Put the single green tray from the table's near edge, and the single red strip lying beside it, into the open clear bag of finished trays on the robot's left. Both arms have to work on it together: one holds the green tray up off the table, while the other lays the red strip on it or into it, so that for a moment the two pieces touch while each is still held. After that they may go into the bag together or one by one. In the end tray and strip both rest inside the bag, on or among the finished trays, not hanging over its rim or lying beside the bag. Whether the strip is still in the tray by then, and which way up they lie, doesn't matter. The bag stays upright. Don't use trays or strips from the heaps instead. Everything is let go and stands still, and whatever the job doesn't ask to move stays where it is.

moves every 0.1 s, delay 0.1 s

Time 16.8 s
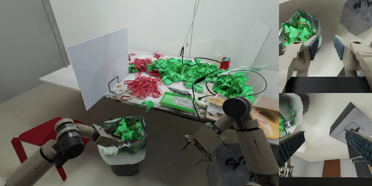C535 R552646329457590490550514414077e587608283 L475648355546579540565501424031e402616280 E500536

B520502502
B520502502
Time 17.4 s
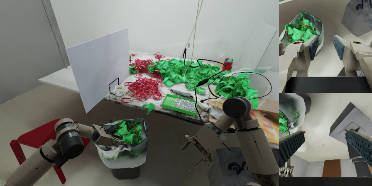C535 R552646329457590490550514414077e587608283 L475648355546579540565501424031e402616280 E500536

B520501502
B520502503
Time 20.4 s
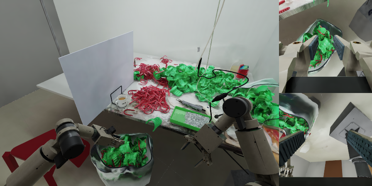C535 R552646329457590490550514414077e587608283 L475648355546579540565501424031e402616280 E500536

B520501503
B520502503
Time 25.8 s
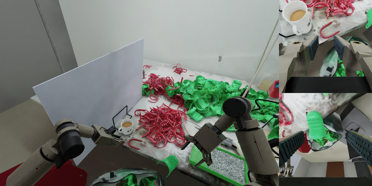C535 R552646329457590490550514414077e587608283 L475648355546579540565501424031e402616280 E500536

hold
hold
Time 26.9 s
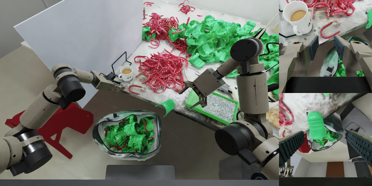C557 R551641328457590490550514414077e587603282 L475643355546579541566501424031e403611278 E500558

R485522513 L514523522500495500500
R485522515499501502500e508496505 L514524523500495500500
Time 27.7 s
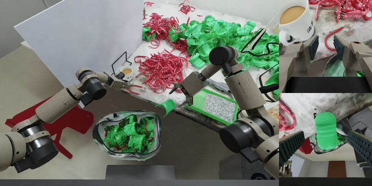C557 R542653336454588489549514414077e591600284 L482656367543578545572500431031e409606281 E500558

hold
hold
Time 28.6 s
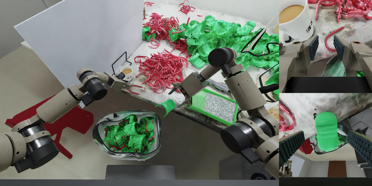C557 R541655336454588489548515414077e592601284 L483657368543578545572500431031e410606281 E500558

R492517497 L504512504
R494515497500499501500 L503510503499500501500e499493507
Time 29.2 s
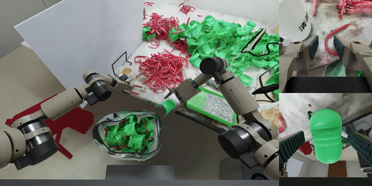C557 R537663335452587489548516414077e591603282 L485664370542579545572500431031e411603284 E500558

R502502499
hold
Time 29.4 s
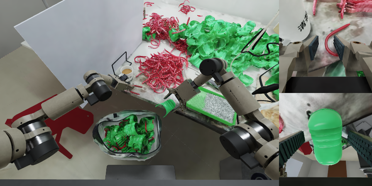C557 R537664335452587489548516414077e592603282 L485664370542579545572500431031e411602284 E500558

hold
hold
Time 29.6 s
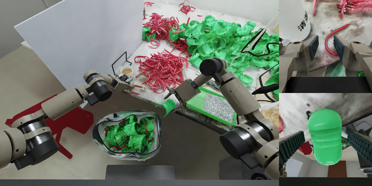C557 R537664335452587489548516414077e592603282 L485664370542579545572500431031e411602284 E500558

R500500500500500500460 L500500499500500500470
R500500500500500500460 L500500499500500500470
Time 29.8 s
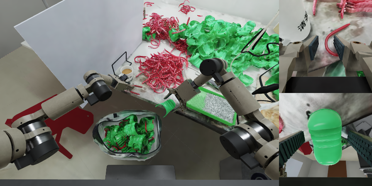C557 R537664335452587489548516414073e592603282 L485664370543579545572500431025e411602284 E500558

R500500500500500500460 L500500500500500500481
R500500500500500500460
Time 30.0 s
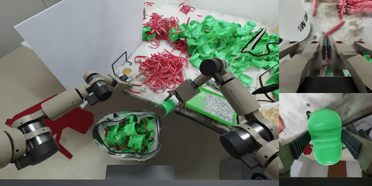C557 R537664335452587489548516414058e592603282 L485664370543579545572500431002e411602284 E500558

R500500500500500500460
R500500500500500500460
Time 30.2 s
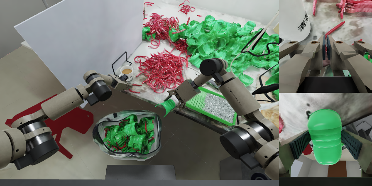C557 R537664335452587489548516414058e592603282 L485664370543579545572500431002e411602284 E500558

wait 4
R500493499 L499490499
R500485499 L499480499
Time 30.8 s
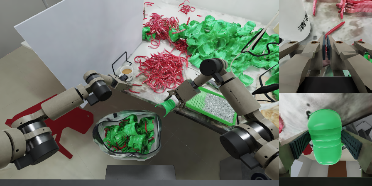C557 R537663335452587489548516414058e592603282 L485663370542579545572500431002e411602284 E500558

R502479498 L497471497
R503476496 L495466495
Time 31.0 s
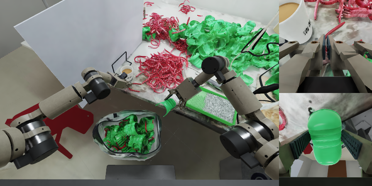C557 R537660334452587489548516414058e593603282 L485658369542579544572500431002e410602285 E500558

R503480495 L495471495
R503484495 L495477496e489495506
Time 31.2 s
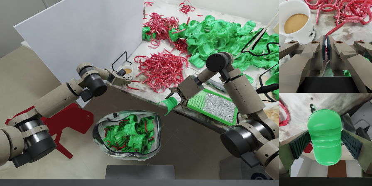C557 R538655333452587489548516414058e593603282 L483651368542579544572500431002e408602285 E500558

R502491497 L497488498e492496505
R500498500 L499497500
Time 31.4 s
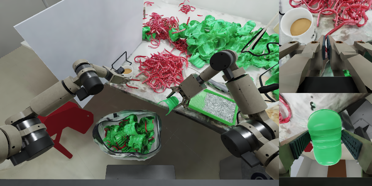C557 R538652332452587489548516414058e594603282 L483647367543579544572500431003e406601286 E500558

hold
hold
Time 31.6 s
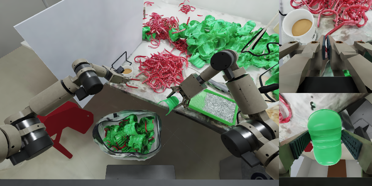C557 R539652332452587489548516414058e594603282 L482646367543579545572500431003e406601287 E500558

hold
R496500498499505500490 L502500491
R492501497497510500490 L505499483
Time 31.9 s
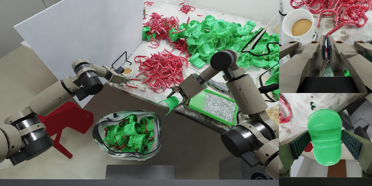C557 R538652332452587490547516413058e593604282 L483646367542579545572500431003e406601286 E500558

R488503494495515501490 L507499474
R485503493494519501490 L508500467
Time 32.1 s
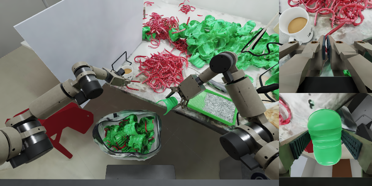C557 R536652331451587492538513408058e592605280 L484646362542579545572501431002e406604284 E500558

R483505492494520500490 L509501463500499500498
R482507492494519500490 L510501462e510522477
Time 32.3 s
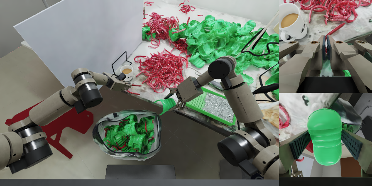C557 R533653330449586496523509403058e590608276 L486646355542579545573501431002e406608281 E500558

R481509491495517501490e496512484 L510502464e513521475
R481510491495517501490e498511485 L510503466
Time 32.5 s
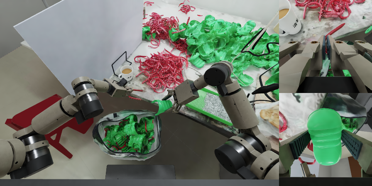C557 R529654328449586499509505401058e588611273 L487646347542579546573501432002e408612276 E500558

R483513491495515500490 L509503468
R482514491496513500490 L508504470
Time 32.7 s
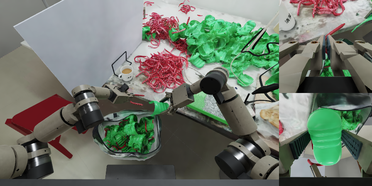C557 R525656327448586503496501400058e587614269 L489647340542579545573501432002e410615272 E500558

R482517491497510500490 L507505474e513514475
R481519491497508500490 L506506476500499500499e515514473
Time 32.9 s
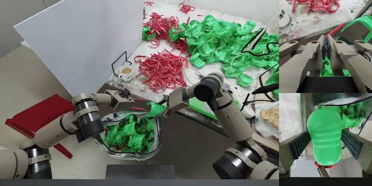C557 R521660325449586506487499401058e584615266 L491647334542579546573501432002e412618268 E500558

R484518492498506500490e503504493 L506507478
R488516494499503500490e508503497 L505508481
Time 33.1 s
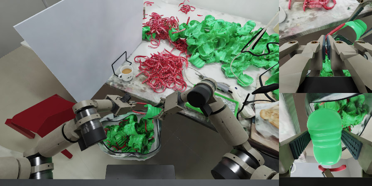C557 R517664324449586507481497402058e583616263 L492649329541579546574501432002e414621262 E500558

R494513496 L504509485
R495509497 L503510487e508508478
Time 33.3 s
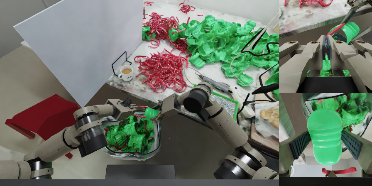C557 R515667323449586507480496402058e584617262 L493650325541579546574501432002e415622259 E500558

R497505498 L502510491e509508478
Re510499505 L502510494
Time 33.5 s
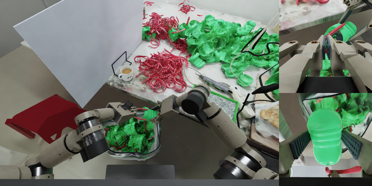C557 R514668322449586507479496402058e584617262 L494652323541579546574501432002e416624256 E500558

Re513499507 L501508497
R502500501 L500507498
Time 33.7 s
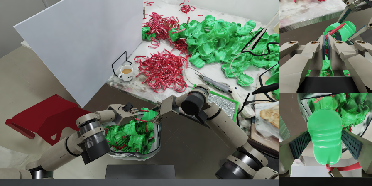C557 R513669322449586507480496402058e586617263 L494654322542578546574501432002e417625253 E500558

L500504499e504502492
Le505501493
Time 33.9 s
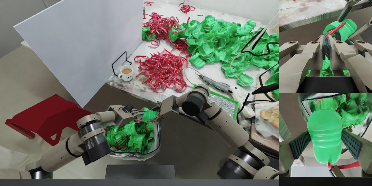C557 R514669322449586507480496402058e587617263 L494655322541579546574501432002e417625252 E500558

hold
hold
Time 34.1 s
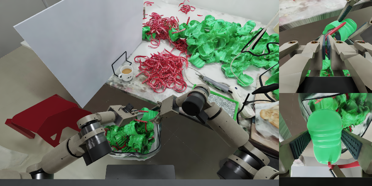C557 R514669322449586507480496402058e587617264 L494655322541579546574501432002e418625251 E500558

hold
R500503500 L485503499
R500506500 L471505498
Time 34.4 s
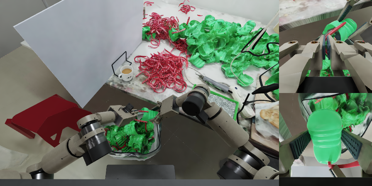C557 R514669322449586507479496402058e587617263 L493656322541579546574501432002e416626251 E500558

R500508499 L471524497500498500498
R500508499 L475543498e481513468
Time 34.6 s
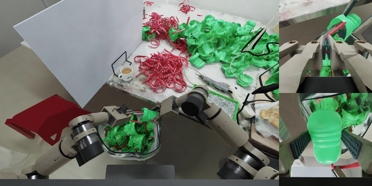C557 R513670322449586507479496402058e587617263 L487658321541578546574501433003e412628248 E500558

R501507500e509499504 L484551497499498500498e489510468
R501507500e510499505 L493552497
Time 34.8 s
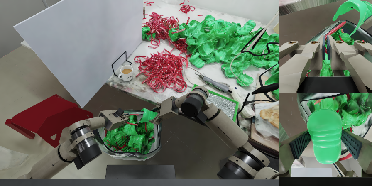C557 R513671322449586507479496402058e588617263 L482668321541578547575501434003e408630242 E500558

R502507500 L496548499
R500506500 L497543499
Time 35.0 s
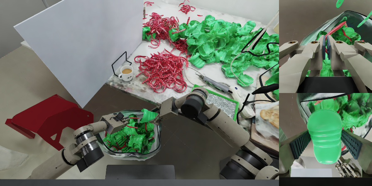C557 R514673322449586507480496402058e589617264 L482679321541578547575500434003e406631238 E500558

R500505500 L498537499e503501488
R500504499 L498533499e505501490
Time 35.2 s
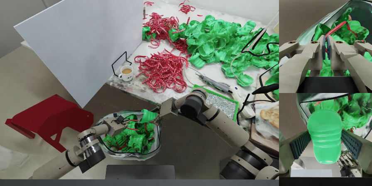C557 R514674322449586507479496402058e589617264 L481688321541579547575500434003e405632237 E500558

R500504499 L499527499
R500504500e507499504 L499522500
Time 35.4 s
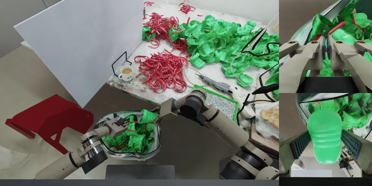C557 R513675322449586507479496402058e590617264 L481694320540579547575500434002e406632235 E500558

R501504500e508498505 L500516500
R502503500 L500511500
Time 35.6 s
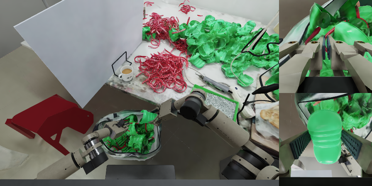C557 R513675322449586507480496402058e591617264 L481699320540579547575500434002e406632235 E500558

L500505501
hold
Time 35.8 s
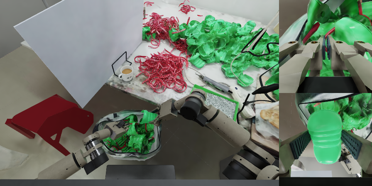C557 R514676322449586507480496402058e591617265 L481701320540579547575500434002e406632235 E500558

hold
hold
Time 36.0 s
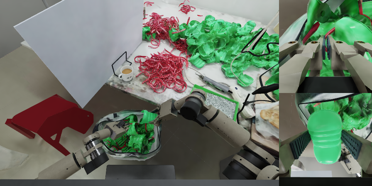C557 R514676322449586507480496402058e591617265 L481701320540579547575500434002e406632235 E500558

L500499500500499500520
L500499500500499500520
L500500500500500500516
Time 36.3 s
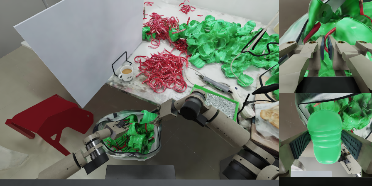C557 R514676322449586507480496402058e591617264 L481701321540579547576500435012e407632235 E500558

hold
hold
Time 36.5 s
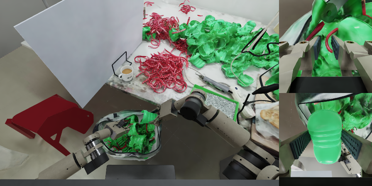C557 R514676322449586507480496402058e591617264 L481701321540579547576500435021e407632235 E500558

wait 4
R489505493 L498487498
R477509485 L496474497
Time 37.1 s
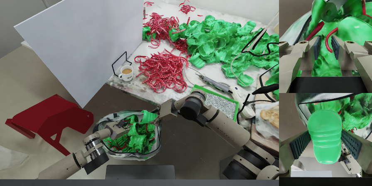C557 R513676321449586507479496402058e591617264 L481700320540579547576500435021e406632235 E500558

R469517478 L495464497
R464524474 L493457498
